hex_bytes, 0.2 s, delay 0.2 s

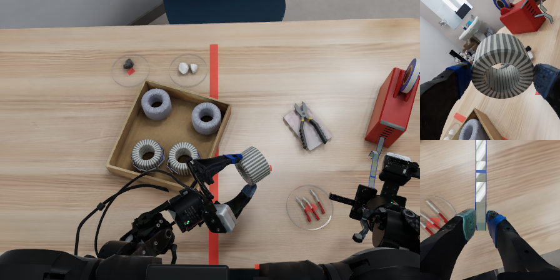R 277 770 207, 15 86 49, 96 0 -30, 10. L 43 728 246, 83 1 56, 39 71 -59, 62. Camera 865, -3 92 39, 100 3 0

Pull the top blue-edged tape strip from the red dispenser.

8C36C17728E67D068EF69800800800800800800805
